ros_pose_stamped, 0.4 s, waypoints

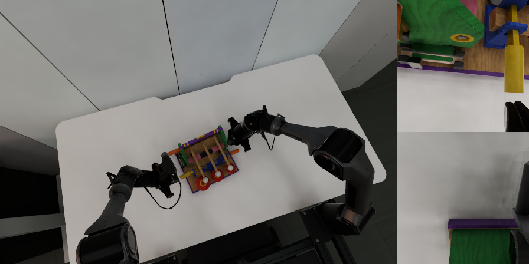R 374 -95 59, -3 25 -97, -99 -11 0, 19. L 298 178 69, -14 -55 -82, -94 -20 29, 0. Camera 197 119 916, 29 -10 -95, -33 -94 0
right_pose: {position: {x: 0.3738, y: -0.0946, z: 0.0587}, orientation: {x: -0.738, y: 0.662, z: 0.095, w: 0.087}}
right_gripper: {position: 0.0192}
left_pose: {position: {x: 0.2980, y: 0.1778, z: 0.0686}, orientation: {x: 0.765, y: -0.571, z: 0.114, w: 0.275}}
left_gripper: {position: 0.0000}

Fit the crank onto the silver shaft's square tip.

right_pose: {position: {x: 0.3739, y: -0.0796, z: 0.0597}, orientation: {x: -0.738, y: 0.662, z: 0.097, w: 0.085}}
right_gripper: {position: 0.0000}
left_pose: {position: {x: 0.2981, y: 0.1778, z: 0.0688}, orientation: {x: 0.765, y: -0.571, z: 0.115, w: 0.275}}
